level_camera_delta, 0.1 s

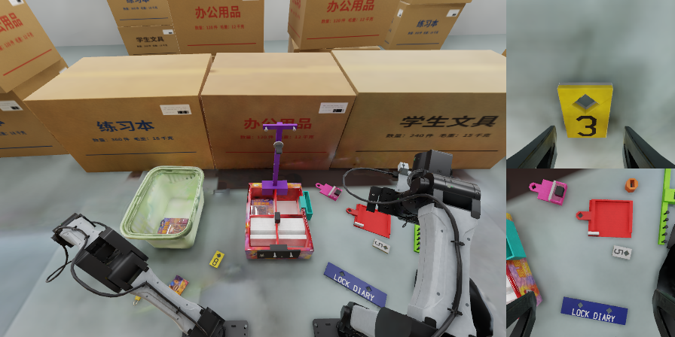R 374 527 327, 16 89 43, 93 1 -36, 98. L -505 798 264, 13 98 -15, 79 -1 62, 54. Camera 822, -2 73 68, 100 2 0

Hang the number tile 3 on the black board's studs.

R500500500500500500501 L498503499501499502499
